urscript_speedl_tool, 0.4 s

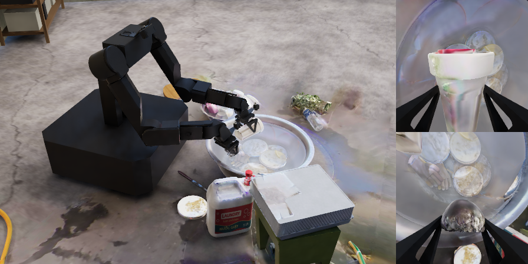R 163 1138 1509, 41 90 15, 59 -14 -80, 69. L 284 1176 1752, 36 93 -7, 53 -27 -81, 81. Camera 1331, 0 56 83, 100 0 0

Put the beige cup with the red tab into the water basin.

speedl(in_tool([0.031, -0.060, 0.126, -0.01, 0.19, 0.43]), a=5) # right
rq_move(182) # right
speedl(in_tool([-0.024, -0.006, 0.136, 0.03, 0.02, -0.06]), a=5) # left
rq_move(153) # left
